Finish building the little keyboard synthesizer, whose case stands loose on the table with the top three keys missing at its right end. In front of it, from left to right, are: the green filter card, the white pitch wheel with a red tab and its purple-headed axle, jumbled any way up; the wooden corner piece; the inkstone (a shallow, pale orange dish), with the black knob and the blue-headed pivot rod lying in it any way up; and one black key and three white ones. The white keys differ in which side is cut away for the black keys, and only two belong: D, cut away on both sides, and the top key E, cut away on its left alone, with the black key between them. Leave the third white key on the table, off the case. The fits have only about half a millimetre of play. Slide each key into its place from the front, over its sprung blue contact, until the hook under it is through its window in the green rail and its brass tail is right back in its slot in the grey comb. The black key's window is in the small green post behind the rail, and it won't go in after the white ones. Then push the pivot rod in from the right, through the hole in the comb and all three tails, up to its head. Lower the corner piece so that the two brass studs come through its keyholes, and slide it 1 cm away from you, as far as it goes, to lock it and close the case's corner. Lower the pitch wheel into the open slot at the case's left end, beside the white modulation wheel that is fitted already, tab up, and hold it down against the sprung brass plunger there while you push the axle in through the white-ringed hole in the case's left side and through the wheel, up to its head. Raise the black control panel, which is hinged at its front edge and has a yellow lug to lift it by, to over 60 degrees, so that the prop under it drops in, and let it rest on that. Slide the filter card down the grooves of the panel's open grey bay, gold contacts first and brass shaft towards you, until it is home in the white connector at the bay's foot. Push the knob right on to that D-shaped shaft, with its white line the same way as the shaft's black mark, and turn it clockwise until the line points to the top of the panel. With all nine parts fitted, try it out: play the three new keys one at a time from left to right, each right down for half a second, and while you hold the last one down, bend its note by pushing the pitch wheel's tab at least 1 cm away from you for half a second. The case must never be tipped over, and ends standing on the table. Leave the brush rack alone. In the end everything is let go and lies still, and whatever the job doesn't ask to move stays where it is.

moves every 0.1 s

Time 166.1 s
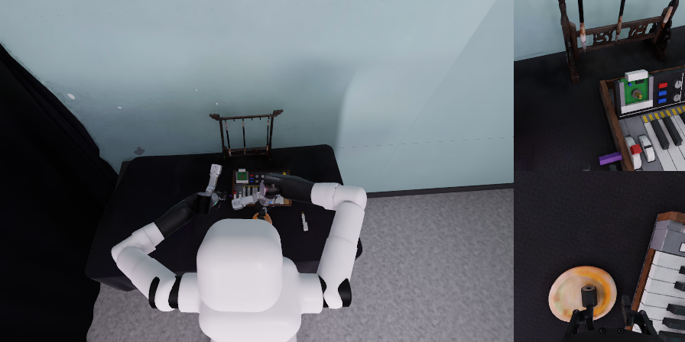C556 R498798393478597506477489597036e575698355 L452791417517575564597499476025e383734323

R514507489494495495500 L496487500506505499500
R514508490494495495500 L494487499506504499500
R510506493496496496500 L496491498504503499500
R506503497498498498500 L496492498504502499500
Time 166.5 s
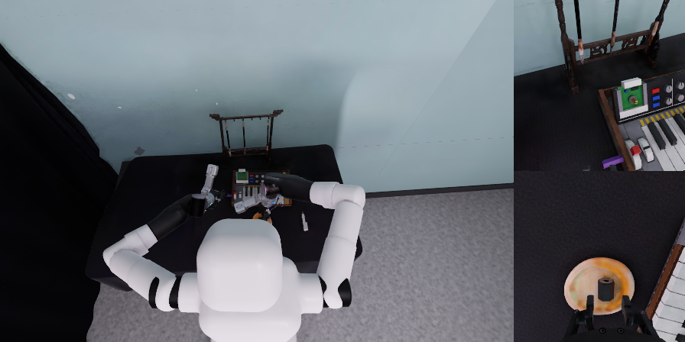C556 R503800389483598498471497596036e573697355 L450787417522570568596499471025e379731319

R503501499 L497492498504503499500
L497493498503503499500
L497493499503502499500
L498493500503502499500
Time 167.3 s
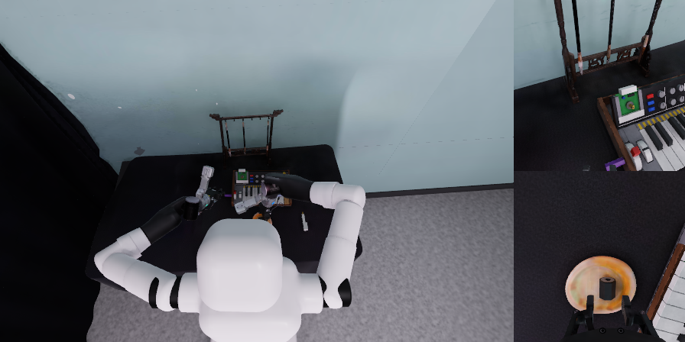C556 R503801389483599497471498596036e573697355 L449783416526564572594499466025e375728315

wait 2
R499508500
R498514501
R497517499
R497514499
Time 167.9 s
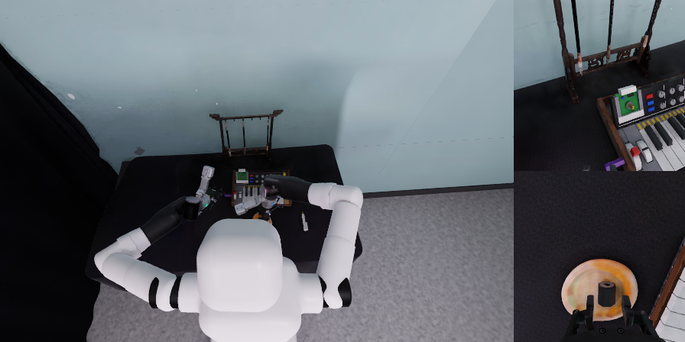C556 R503805389483599497471498596036e572699356 L449782416526564572594500466025e375728315

R498508499
R499506500
R498507500
R498509499
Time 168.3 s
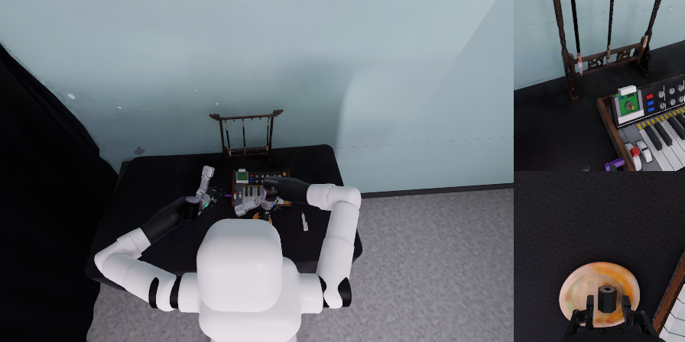C556 R502808389483599497471498596036e571701356 L449782416526564572594500466025e375728315

R498509499
R498508499
R498505499
R499503500
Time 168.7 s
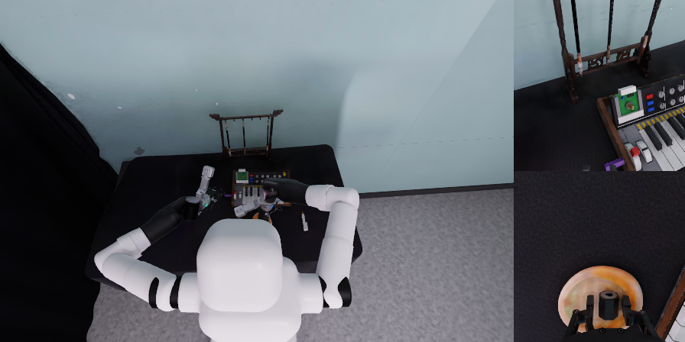C556 R502810389483599497471498596036e570702356 L449782416526564572594500466025e375728315

hold
hold
hold
hold
R499501499501500501464
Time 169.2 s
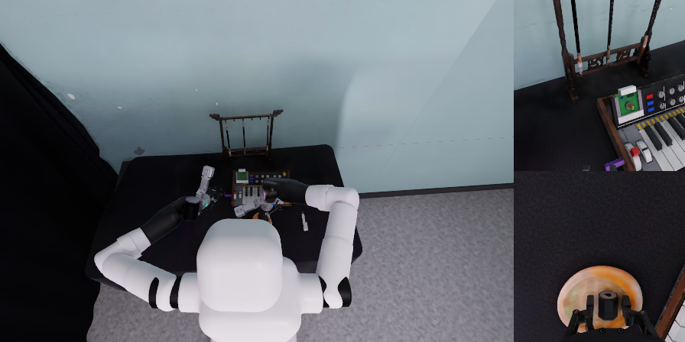C556 R502810390483599497471497596030e570703356 L449782416526564572594500466025e375728315

R499501499501500501464
R500500499499500500477
R500500499499500500477
R500500499500500500477
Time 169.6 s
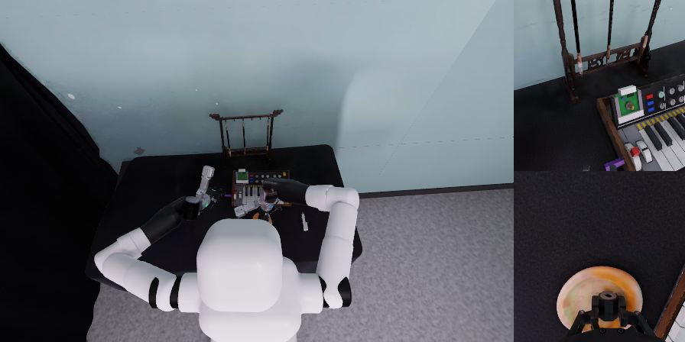C556 R502810389483598497471498596024e570703356 L449782416526564572594500466025e375728315

R500500499
R500500500
R500500500 L507498489503499492511
L514497478505497484511
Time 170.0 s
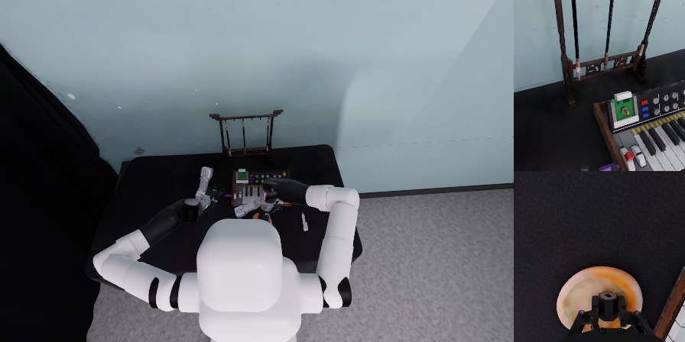C556 R502810389483598498471497596024e571703356 L451780414530558575594493467031e374728313

R500495500 L515502469504496482507
R500491500 L516502469504496482500
R497479502502502502490 L517502469505497482500
R494469503503503504490 L517503469505497483500
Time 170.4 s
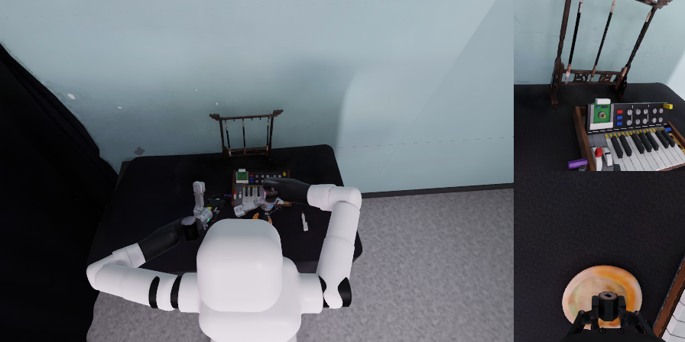C556 R501805388481598498472497596024e573701355 L458778404540541582591470471035e371729304

R487470506506505508490 L517505467504497483500
R482476507509507511490 L517504467504497482500
R481481503508507512490 L517504468504497482500
R481483501507507512490 L518503468504497482500
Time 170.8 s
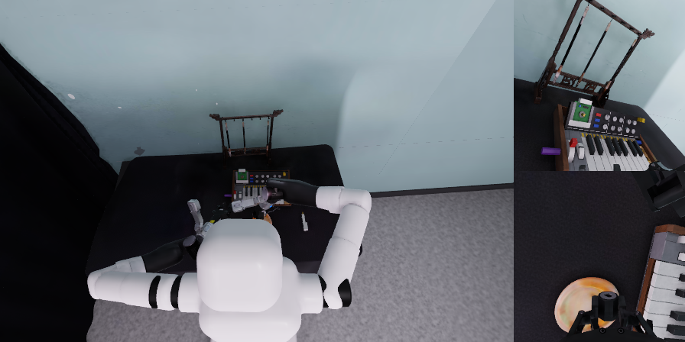C556 R494796391467594511483482597024e580701352 L464777392544523587582450472035e372733298

R481483502507508513490 L518503468504496482500
R481483502507508513490 L518504469503496482500
R490490501495522511490 L512506480501499489500
R497497499483536510490 L504506492
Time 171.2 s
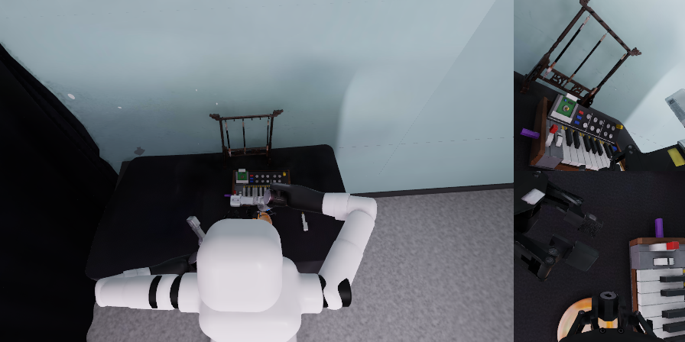C556 R488791391457588521505479598024e585706349 L470777383544510589571436472035e375740294

R500500501480541510490e507548486 L499503499
R500501500480541510490e504550484 L499502499
R500503499479541510490 L499502499
R501502500479541510490 L499502499
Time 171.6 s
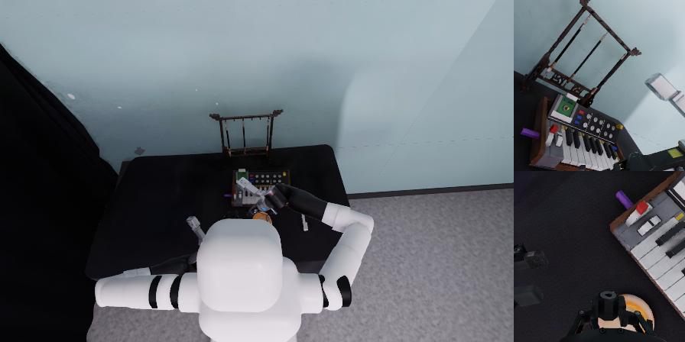C556 R488790391457588521562512578024e587724343 L470777383544510589571436472035e375740294

R500502501479541510490 L499502499
R501501502480541509490
R501501501480540509490
R501500501480540509490
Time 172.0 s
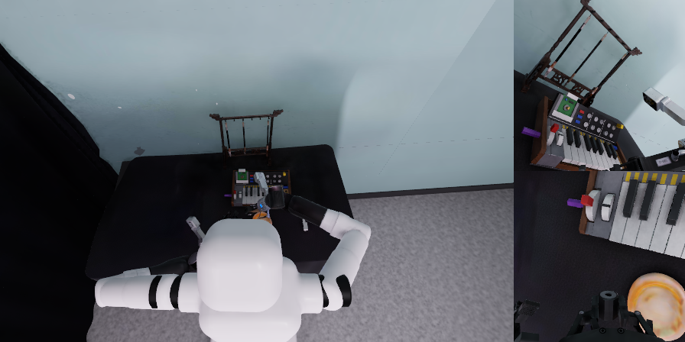C556 R488791391457588521590542512024e586734339 L469777383544510589571436472035e375740294

R500501500480540509490
R499500500480540509490
R490493500490525512490e494528482
R481484501503511514490e497529478
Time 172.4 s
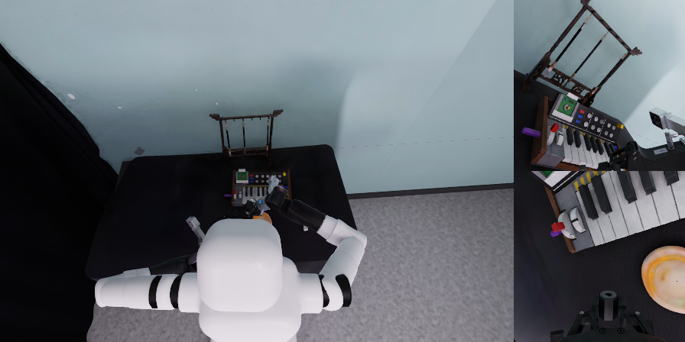C556 R487789392455586524579551465024e584741335 L469777383544510589571436472035e375739294

R479484499505507515490
R483487499504506512490
R489490501504505509490
R494494500502502505490e494516487
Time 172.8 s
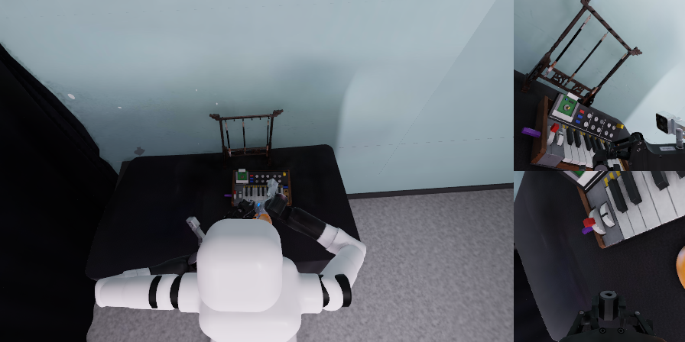C556 R479783393442574535564567464024e584748329 L469777383544510589571436472035e375739294

R496496501502502504490e492518486
R492494500502503505490
R493495499501502505490
R494494501502502505490
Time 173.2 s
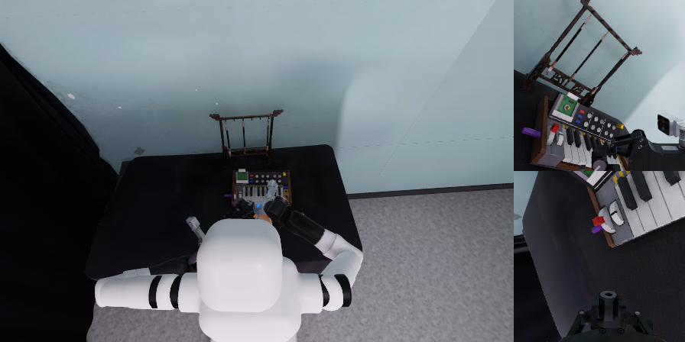C556 R477782393439570538559572464024e582752325 L469777383544510589571436472035e375739294

R495495502502502504490e493512489
R495495501502502504490e490514488
R494495499501502504490
R497497500
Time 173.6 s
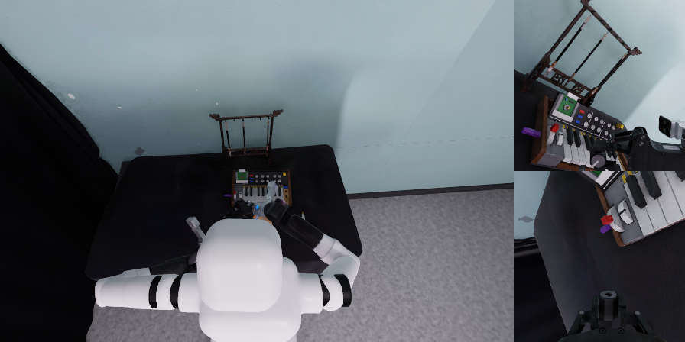C556 R474780393436565541554576464024e580756321 L469777383544510589571436472035e375740294

R499498501
R501499502
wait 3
L503501506499498501500
L505502511499497502500
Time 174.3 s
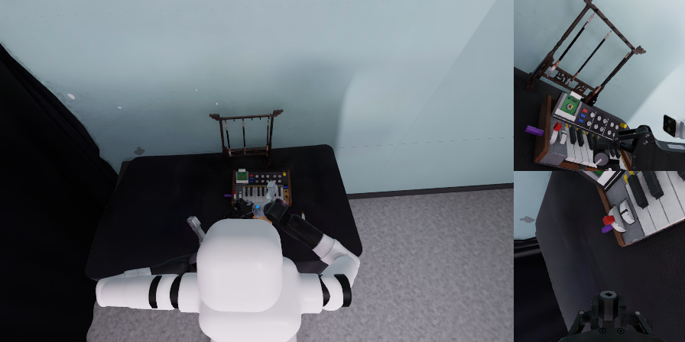C556 R474779393436565542554576464024e579756321 L470779384542512590573436475035e376741294

L506498512
L504498511500498500500
L502498508
L503498507
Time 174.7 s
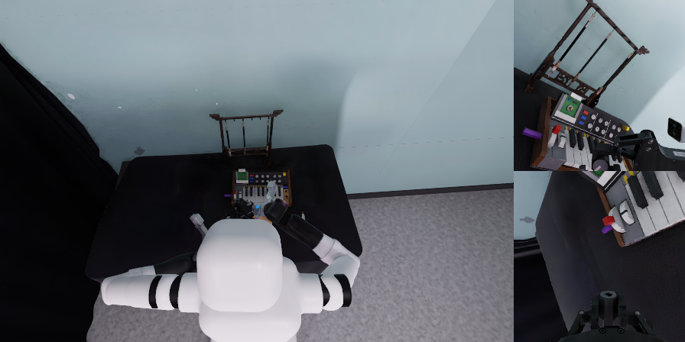C556 R474779393436565542554576464024e579756321 L471779387540513591573436476035e378743296

L502499508
L503498509
L503498509
L502498507
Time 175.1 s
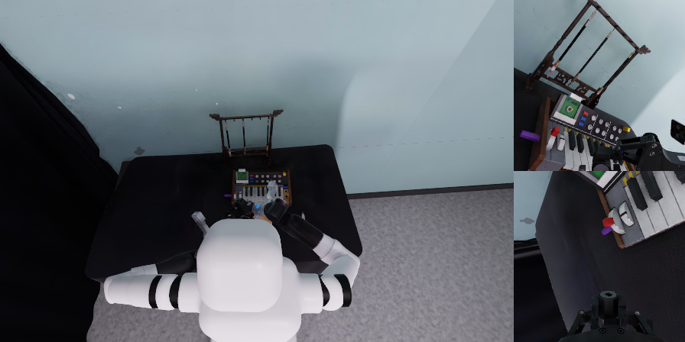C556 R475779394437565542554576464024e580756321 L473779389540513590573436476035e379744297

R499500498 L501498504
R498500497 L500497503
R498499497 L500497503501500501464
R498499498 L500497503501500501464
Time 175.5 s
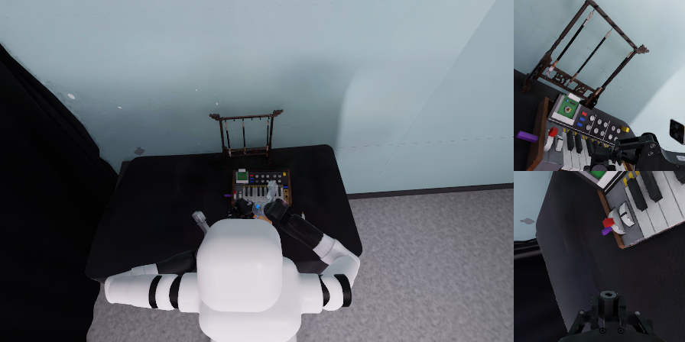C556 R475779394437565542554576464024e580756321 L473779389541513590573437476023e379745298

R498500498 L498499503500499500477
R499500498 L498499503500499500477
R499500498 L498499503500499500477
R499500498 L498499503
R499500498 L498499503
R499500498 L498499503
R499500498 L498499503
R499500498 L498499503
R498500498 L498499503
R498500498 L498499503
R499500498 L498499503
R499500498 L498499503
R499500498 L498499503
R499500498 L498499503
R499500498 L498499503
R499500498 L498499503
R499500498499499500514 L498499503
R499500498499499500513 L498499503
R498500498500499500511 L498499503
